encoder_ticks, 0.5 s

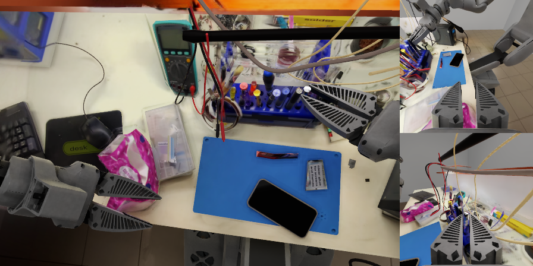R joints -62 -44 -26 -100 38 -28 34, 639 -32 163, 52 78 -35, 83 -56 -1, 18. L joints -14 87 115 -96 -41 -13 -78, 390 257 151, -12 -68 -72, -98 18 0, 44. Camera 434 102 660, 22 14 -97, 12 -99 -12
1342,1546,1757,909,2480,1732,2437,18,1893,3043,3360,958,1585,1899,1157,44

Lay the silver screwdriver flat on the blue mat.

1347,1549,1754,913,2479,1732,2435,14,1893,3043,3360,958,1585,1899,1157,45
